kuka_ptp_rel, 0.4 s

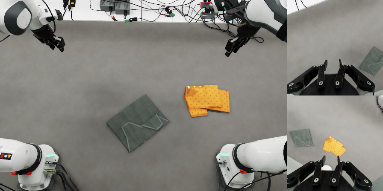R joints 7 -12 2 -118 3 98 -20, 443 -426 374, -14 4 -99, 50 -86 -11, 49. L joints -7 -9 -4 -125 -3 119 8, 503 411 308, 4 -5 -100, -32 -95 4, 49. Camera -49 4 1023, 39 -3 -92, -1 -100 3

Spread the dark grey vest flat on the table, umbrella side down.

R: PTP_REL {A1 2.90, A2 -2.57, A3 0.85, A4 -6.42, A5 1.81, A6 4.01, A7 -8.33}
R: GRIP(48.9)
L: PTP_REL {A1 -2.42, A2 -2.48, A3 -1.55, A4 -5.47, A5 -2.50, A6 2.95, A7 0.98}
L: GRIP(48.7)
